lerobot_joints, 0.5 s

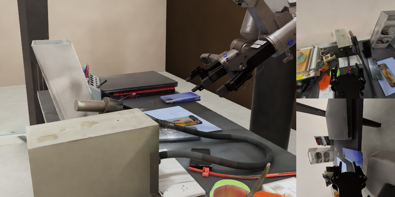R joints -55 22 -11 -84 115 -14 34, 126 -306 61, 85 -5 -52, -52 3 -85, 44. L joints 36 14 3 -120 -8 28 1, 365 236 213, 81 -10 -57, -14 -99 -2, 70. Camera 709 778 384, -33 -90 -30, -94 34 0
{"right_j1.pos": -55.1, "right_j2.pos": 22.2, "right_j3.pos": -11.3, "right_j4.pos": -84.2, "right_j5.pos": 115.4, "right_j6.pos": -13.6, "right_j7.pos": 33.5, "right_grip.pos": 63, "left_j1.pos": 36.1, "left_j2.pos": 13.9, "left_j3.pos": 3.0, "left_j4.pos": -120.0, "left_j5.pos": -8.1, "left_j6.pos": 28.1, "left_j7.pos": 1.5, "left_grip.pos": 100}

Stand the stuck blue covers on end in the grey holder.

{"right_j1.pos": -52.5, "right_j2.pos": 18.6, "right_j3.pos": -12.3, "right_j4.pos": -70.3, "right_j5.pos": 114.5, "right_j6.pos": -10.0, "right_j7.pos": 46.8, "right_grip.pos": 64, "left_j1.pos": 36.1, "left_j2.pos": 13.9, "left_j3.pos": 3.0, "left_j4.pos": -120.0, "left_j5.pos": -8.1, "left_j6.pos": 28.1, "left_j7.pos": 1.5, "left_grip.pos": 100}
